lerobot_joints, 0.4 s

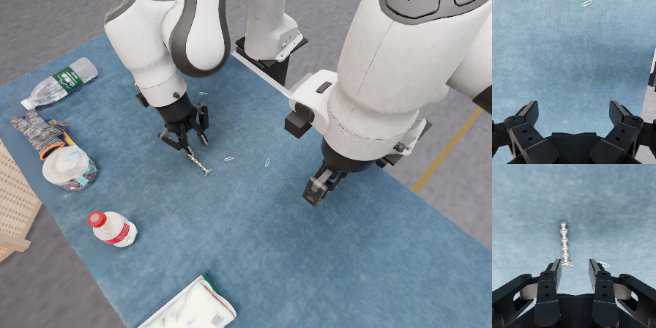R joints 15 12 6 -141 41 152 26, 446 -42 76, -3 34 -94, -100 -6 1, 34. L joints -1 -28 2 -153 5 121 40, 354 271 239, -7 6 -100, -100 -5 7, 85. Camera 590 308 661, -31 -34 -89, -74 67 0
{"right_j1.pos": 15.4, "right_j2.pos": 11.7, "right_j3.pos": 5.8, "right_j4.pos": -140.6, "right_j5.pos": 40.9, "right_j6.pos": 151.7, "right_j7.pos": 26.4, "right_grip.pos": 40, "left_j1.pos": -1.0, "left_j2.pos": -28.1, "left_j3.pos": 2.1, "left_j4.pos": -153.5, "left_j5.pos": 5.2, "left_j6.pos": 121.2, "left_j7.pos": 40.1, "left_grip.pos": 100}

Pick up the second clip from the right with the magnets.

{"right_j1.pos": 14.8, "right_j2.pos": 17.7, "right_j3.pos": 7.4, "right_j4.pos": -137.1, "right_j5.pos": 45.5, "right_j6.pos": 154.2, "right_j7.pos": 21.6, "right_grip.pos": 40, "left_j1.pos": -0.3, "left_j2.pos": -33.5, "left_j3.pos": 5.6, "left_j4.pos": -155.8, "left_j5.pos": 3.9, "left_j6.pos": 120.3, "left_j7.pos": 45.4, "left_grip.pos": 100}
